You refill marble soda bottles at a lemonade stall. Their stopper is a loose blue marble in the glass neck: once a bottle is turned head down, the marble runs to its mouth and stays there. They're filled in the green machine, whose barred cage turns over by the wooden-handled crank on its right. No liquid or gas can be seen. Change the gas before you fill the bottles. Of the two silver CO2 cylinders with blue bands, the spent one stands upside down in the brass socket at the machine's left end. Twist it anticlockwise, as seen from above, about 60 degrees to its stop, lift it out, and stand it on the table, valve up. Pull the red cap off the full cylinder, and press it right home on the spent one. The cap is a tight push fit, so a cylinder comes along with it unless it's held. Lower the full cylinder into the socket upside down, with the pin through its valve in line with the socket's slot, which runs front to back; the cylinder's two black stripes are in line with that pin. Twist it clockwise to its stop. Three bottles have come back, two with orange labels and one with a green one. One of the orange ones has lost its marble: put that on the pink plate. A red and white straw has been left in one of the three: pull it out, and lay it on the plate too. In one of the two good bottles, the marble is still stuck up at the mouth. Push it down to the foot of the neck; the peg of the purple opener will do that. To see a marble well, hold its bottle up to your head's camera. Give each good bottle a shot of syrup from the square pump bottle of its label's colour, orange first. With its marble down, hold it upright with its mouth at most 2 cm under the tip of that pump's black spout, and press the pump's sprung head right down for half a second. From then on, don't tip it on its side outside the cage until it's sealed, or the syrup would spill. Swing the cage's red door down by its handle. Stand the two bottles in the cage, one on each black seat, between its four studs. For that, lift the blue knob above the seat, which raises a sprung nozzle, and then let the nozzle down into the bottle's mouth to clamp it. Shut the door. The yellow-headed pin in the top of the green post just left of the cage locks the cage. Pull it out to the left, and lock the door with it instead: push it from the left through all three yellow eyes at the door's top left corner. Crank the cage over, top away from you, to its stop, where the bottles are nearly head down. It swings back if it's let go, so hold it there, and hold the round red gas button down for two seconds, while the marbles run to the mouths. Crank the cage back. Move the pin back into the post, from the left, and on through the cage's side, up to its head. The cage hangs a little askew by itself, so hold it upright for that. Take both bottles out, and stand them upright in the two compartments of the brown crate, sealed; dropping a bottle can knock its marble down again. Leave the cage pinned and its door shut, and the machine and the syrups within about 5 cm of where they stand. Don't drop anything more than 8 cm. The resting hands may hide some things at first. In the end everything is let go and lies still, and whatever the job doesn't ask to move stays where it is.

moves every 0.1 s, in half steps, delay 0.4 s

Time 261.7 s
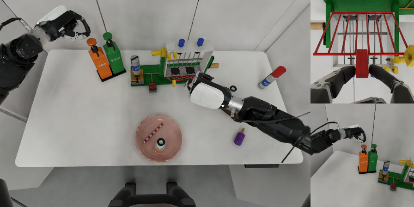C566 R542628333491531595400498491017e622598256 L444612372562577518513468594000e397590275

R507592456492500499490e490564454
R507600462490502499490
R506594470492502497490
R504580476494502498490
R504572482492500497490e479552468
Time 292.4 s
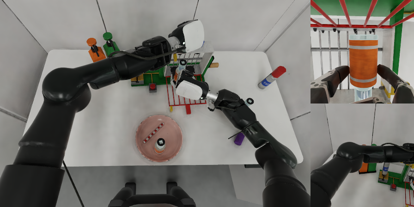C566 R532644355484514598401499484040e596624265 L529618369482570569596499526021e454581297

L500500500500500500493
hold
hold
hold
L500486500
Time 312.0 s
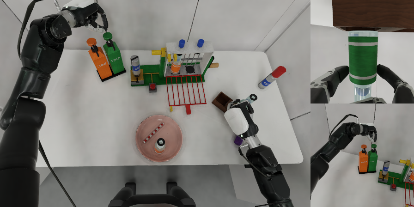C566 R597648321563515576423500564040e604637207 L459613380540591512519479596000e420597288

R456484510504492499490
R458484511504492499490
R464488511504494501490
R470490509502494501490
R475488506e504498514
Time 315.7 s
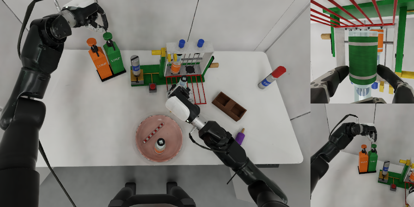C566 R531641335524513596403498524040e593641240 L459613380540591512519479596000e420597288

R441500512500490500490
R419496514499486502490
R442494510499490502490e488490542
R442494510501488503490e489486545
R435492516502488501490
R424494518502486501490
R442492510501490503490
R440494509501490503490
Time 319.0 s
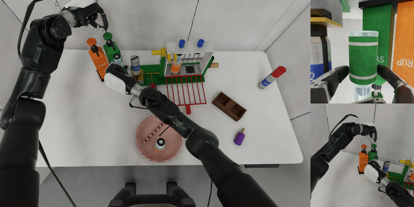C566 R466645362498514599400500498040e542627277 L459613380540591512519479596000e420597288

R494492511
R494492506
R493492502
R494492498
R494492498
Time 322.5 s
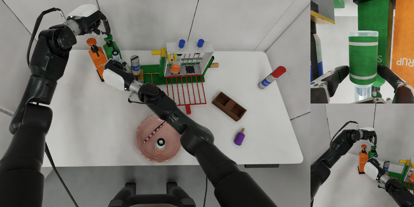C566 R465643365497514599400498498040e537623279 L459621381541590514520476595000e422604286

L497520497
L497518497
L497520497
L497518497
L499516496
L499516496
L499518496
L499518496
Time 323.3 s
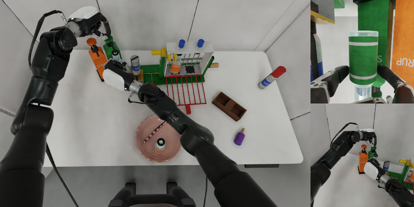C566 R465644365497514599400498498040e537623279 L459622381541590514520476595000e423604286

L499516497
L499516497
L499516496
L499516496
L499516496
L499516496
L499516496
L498516495
L499516496
L499516496
L499516496
L499516496
L499496496
L499476496
L499458497
L498444499
L498438499
L499434502
L498444506
L502454507507500498500e506488506
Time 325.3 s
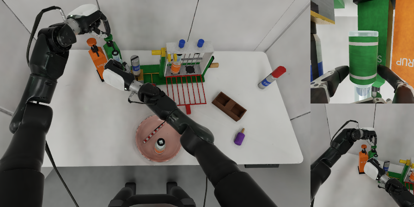C566 R465644365497514599400498498040e537623279 L459618380540591511520480596000e423602287

L501468504e507496504
L503474503
L506480502
L503482503
L501484503
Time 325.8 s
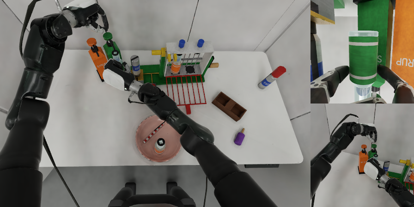C566 R465644365497514599400498498040e537623279 L458613380539591510519481596000e423599288

L499488502
L499492502
L499494502
hold
hold
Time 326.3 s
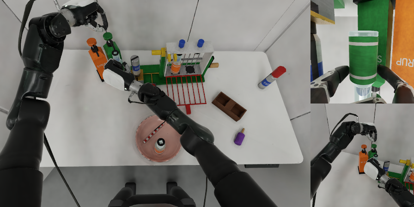C566 R465644365497514599400498498040e537623279 L459612380540591511519481596000e423599289

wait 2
R501498479 L527494495509510510540
R502496458 L556488492519520517540
R511494438 L574486487524526521527
R524496430 L581492486523526520510
R548498440500496500490 L579494485523524520506
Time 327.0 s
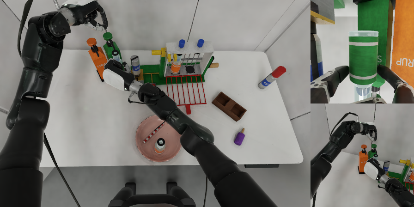C566 R465643365498514599400498498040e539624278 L459611380539591511520479596006e423599289

R565498453 L577496484523524520500
R555500476 L551500488514516513500
R557500482500500500490 L551500488514516513500
R563496477e570506486 L559498488519518517500
R548494483 L548500489513514513500
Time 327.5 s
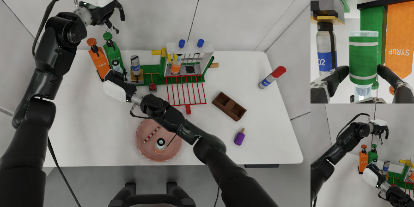C566 R470641350494514599400499495040e552632272 L476606378526593526544465583036e426600289

R558502490 L558498486514516513500
R567500489 L561496487521518518500
R550498490 L550496490515516512500
R561500495501504498490 L558496486514518513500
R568498494 L561494487519518517500e528500505
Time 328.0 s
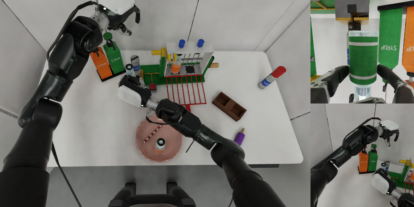C566 R481641346495514599400499495040e566634269 L486606376519592534557462573036e429601290

R551496494 L549496487513514513500e521502505
R561498500500506500490 L558498484513516511500
R568494498 L564494486521518518500
R550494496 L551498488514514513500
R561496502503504499490 L556496483514516513500
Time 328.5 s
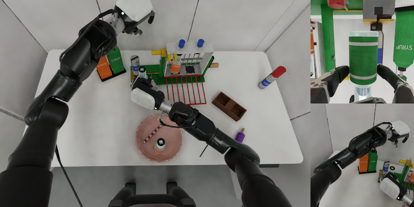C566 R494641344496514599400499496040e577635265 L497605374512588546571460558036e433601291

R568492500502504501490 L562494485521518518500
R551490499 L549498487515514512500
R560494504502506501490 L555502483514516513500e514478509
R567492502501506503490 L560500485521518518500e518472510
R551492500 L543498492516512516500
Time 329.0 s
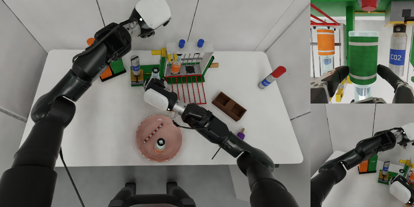C566 R507641344498515599400500498040e586633261 L509604372507582557582462543036e438600292

R559494506502506501490 L546498490514512515500
R568492504502506501490 L559500488521518518500
R554494504 L549504485514516513500
R561494508502506501490 L552510484514514515500
R565492508502506501490 L558510486521516520500
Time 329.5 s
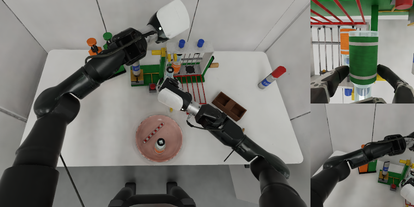C566 R520641344502515599400500502040e595631257 L520603369506574567591468527036e442596294

R554494508 L544510488513514513500e521474507
R562494511503508499490 L550518483512516515500e525472507
R571492509504506501490 L552520490522516522500
R554492508 L539516492516510516500
R562496517503508499490 L544530488512512515500
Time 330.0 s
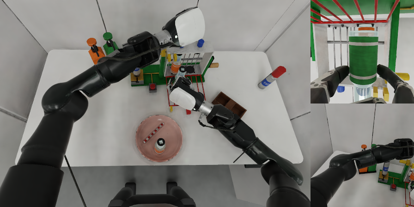C566 R532640345505514599400499506040e601629254 L532604366506564577597478511036e448592295

R559498520504508501490 L544540494516516520500
R549496519504506501490 L537540496511512517500
R531504527 L524530504505506510500
R512506534e478510516 L514520513e528488499
R504504537e472512520 L509516518e525488500
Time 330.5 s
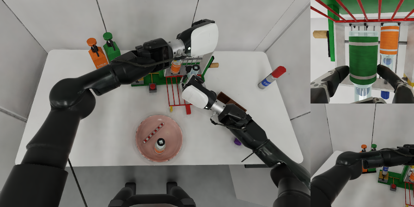C566 R544640347509513599400499509040e606627251 L542609365507553584600492497036e455589296

R498502531 L507512517503502503500
R499502527 L506510513
R502496520 L504508506
R501490511 L504508508
R501490504 L505508510
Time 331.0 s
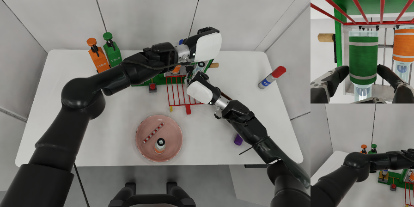C566 R550643353511513599401499512040e604627253 L546615367507551586600499492036e461588296

R501490503 L504510512
R501490503 L502510511
R501492503e492510497 L503510510
R501492503e491510497 L502506505
L504504501
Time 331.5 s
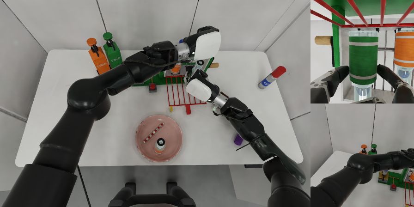C566 R550644356512513598401499512040e602628255 L547617370508550586600498492036e465588295

R501504498 L503502497
R501504498 L503502497
hold
hold
hold
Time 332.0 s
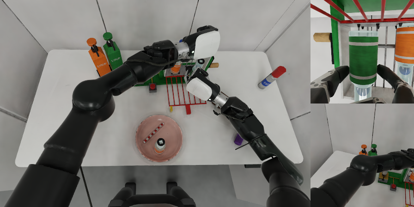C566 R550642356512512599401498512040e601628255 L547618371508550586600498492037e468588295

hold
hold
L501500498502500501492
L500500500502500501492
L500500500500500500484
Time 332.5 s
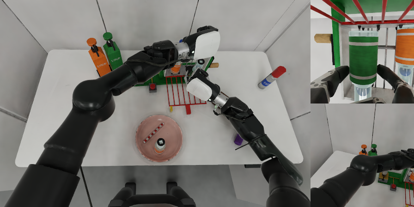C566 R550642356512512599401499512040e601629255 L547618371507550586600499492037e468588295

L499500502500500500484
L499500502500500500486
L497500501500498500489
L497500501500498500493
L500500500500500500493
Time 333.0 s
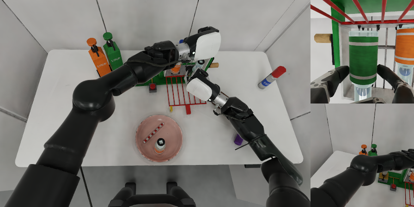C566 R550642356512512599401499512040e601629255 L548618370508550586600499491024e468588295

L497500501500500500493
hold
hold
hold
L499486502
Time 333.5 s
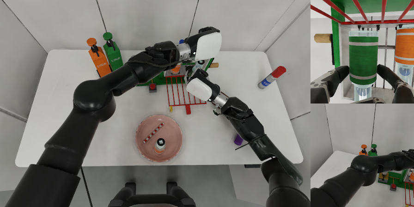C566 R550642356512512599401499512040e601629255 L548618370508550586600499491021e468588295

L499472502
L497464501
L497458501
L497470501
L497484501
L497490501
L497492501
L497492503
L497492503
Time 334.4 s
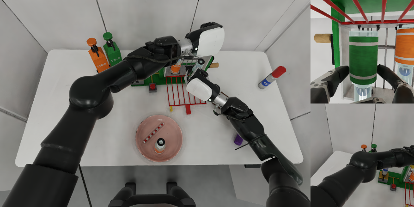C566 R550642356512512599401499512040e601629255 L548613370508550586600500491021e467585295

L497492503
L497492503
L497492503
L497492503
L497492503
L497492503
L497492503
R496502524 L497492503
R494504542 L497492503
R493500551504502501490 L497492503
R495494534 L497492503
R495496528 L497492503
R497498527 L497492503
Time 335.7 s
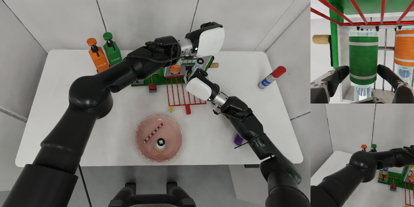C566 R550643358511513599401499512040e599629256 L548613370508550586600500491021e467585295

R499496527 L497492503
R497494520 L497492503
R498494518 L497492503
R498496518e481502512 L497492503
R498498518e478502514 L497492503
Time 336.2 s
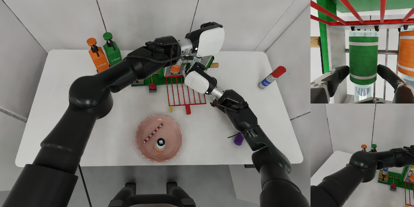C566 R549644365512512599401498512040e594628262 L548613370508550586600500491021e467585295

R498498518 L497492503
R499498515 L497492503
R501494509 L497492503
R501494504 L497492503
R501496503 L497492503
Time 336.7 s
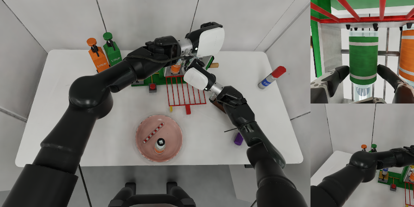C566 R548644369512511599401498512040e591628266 L548613370508550586600500491021e467585295

R501496503 L497492503
R501496503 L497492503
R501496503 L497492503
L497492503
L497492503
L497492503
L497492503
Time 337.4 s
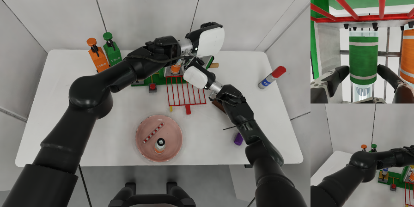C566 R548643370512511599401498512040e590627267 L548613370508550586600500491021e467585295

L497492503
L497492503
L497492503
R501504498 L497492503
R503508499 L497492503
R501512498 L497492503
R501516498 L497492503
R498516499 L497492503
R498518499 L497492503
R498512499 L497492503
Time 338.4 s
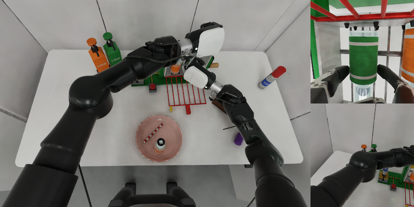C566 R549644371512510599401498512040e589627267 L548613370508550586600500491021e467585295

R498506499 L497492503
R497506497 L497492503
R497506497 L497492503
R499508497 L497492503
R499508497 L497492503
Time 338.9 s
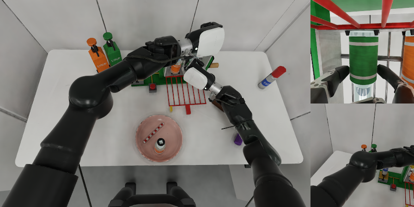C566 R549646371512510599401497512040e588628267 L548613370508550586600500491021e467585295

R499506497 L497492503
R499506497 L497492503
R499506497 L497492503
R498504499 L497492503
L497492503
L497492503
L497492503
L497492503
L497502503
L497510503
L497512503
L499512502
L500514500
L500512500
L500512500
L499514502
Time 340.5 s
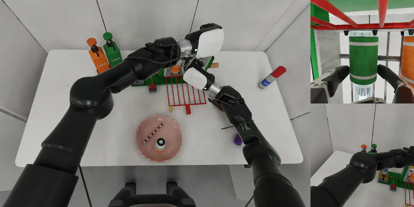C566 R548646371512510599401497512040e588628267 L548615370508550586600500491021e467586295

L499510502
hold
Le502492501
Le502490501
hold
